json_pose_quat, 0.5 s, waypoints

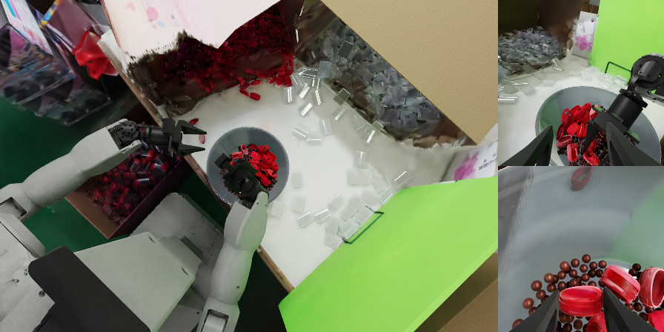R 430 67 44, 8 59 -80, 100 -1 9, 39. L 420 166 216, 61 -78 -10, -77 -62 17, 49. Camera 385 -68 1225, 7 8 -99, 68 -74 -1
{"right": {"position": [0.430, 0.067, 0.044], "rotation": [0.190, -0.666, -0.677, -0.251], "gripper": 0.039}, "left": {"position": [0.420, 0.166, 0.216], "rotation": [0.343, 0.692, -0.269, 0.575], "gripper": 0.049}}

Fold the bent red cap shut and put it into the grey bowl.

{"right": {"position": [0.431, 0.068, 0.042], "rotation": [0.188, -0.663, -0.678, -0.254], "gripper": 0.051}, "left": {"position": [0.421, 0.166, 0.217], "rotation": [0.344, 0.693, -0.271, 0.573]}}
